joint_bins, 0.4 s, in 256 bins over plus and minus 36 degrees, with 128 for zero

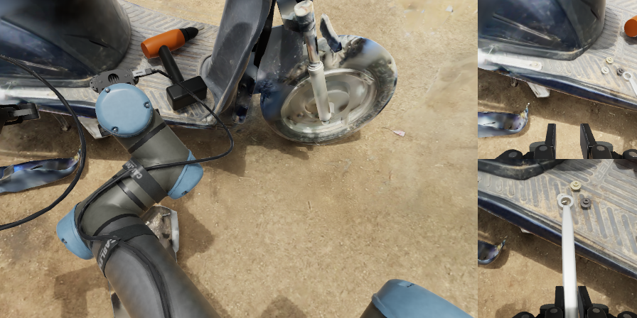R joints -42 -118 -79 -40 86 22, 657 186 421, 45 33 -83, 43 -89 -13, 16. L joints -71 -84 -104 -46 87 5, 600 343 544, 60 12 -79, 20 -98 0, 25. Camera 304 -87 1008, 41 1 -91, 3 -100 0

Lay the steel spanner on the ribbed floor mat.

112 74 204 107 137 114 0 128 128 128 128 128 128 74
